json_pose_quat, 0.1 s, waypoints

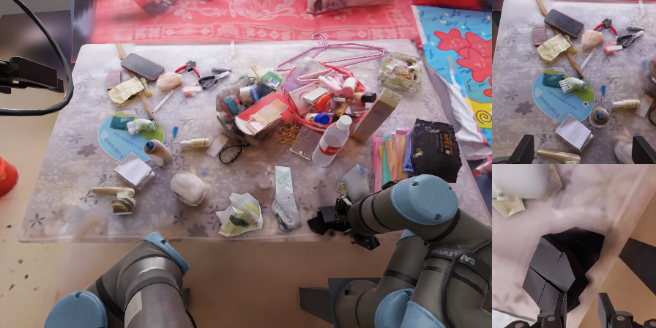R 205 -260 85, 5 3 -100, -89 -46 -6, 31. L 376 356 420, 47 -3 -88, 0 -100 3, 87. Camera 77 3 766, 41 -1 -91, -1 -100 1
{"right": {"position": [0.205, -0.260, 0.085], "rotation": [0.027, -0.854, 0.520, -0.015], "gripper": 0.031}, "left": {"position": [0.376, 0.356, 0.420], "rotation": [0.017, 0.971, 0.004, 0.240], "gripper": 0.087}}

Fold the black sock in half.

{"right": {"position": [0.205, -0.260, 0.100], "rotation": [0.036, -0.853, 0.520, -0.020], "gripper": 0.032}}
